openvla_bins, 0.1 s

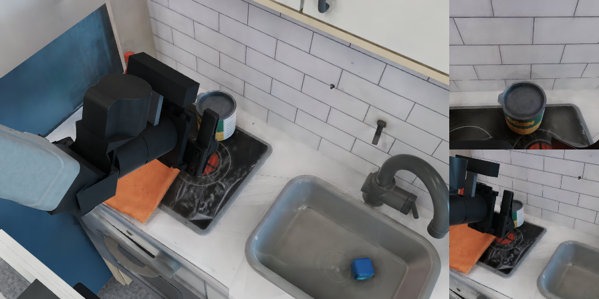R -48 -20 675, 55 -35 76, 80 49 -35, 74. Camera 638, 0 -57 -82

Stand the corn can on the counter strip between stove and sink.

132 125 132 128 127 127 255
